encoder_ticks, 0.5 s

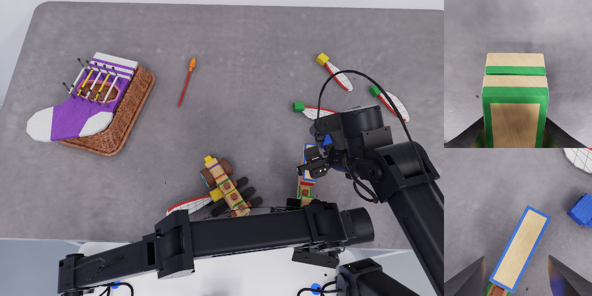R joints 16 64 60 -57 -2 -4, 260 -221 170, 43 16 -89, 35 -94 0, 45. L joints -82 146 136 -69 -28 110, 175 -207 54, 48 -8 -87, 13 99 -2, 31. Camera -12 -14 824, 39 1 -92, 3 -100 0
2227,2773,2730,1404,2026,2006,45,1117,3712,3592,1263,1724,3298,31

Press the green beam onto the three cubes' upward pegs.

2227,2773,2730,1404,2026,2006,46,1122,3634,3475,1386,1748,3283,16
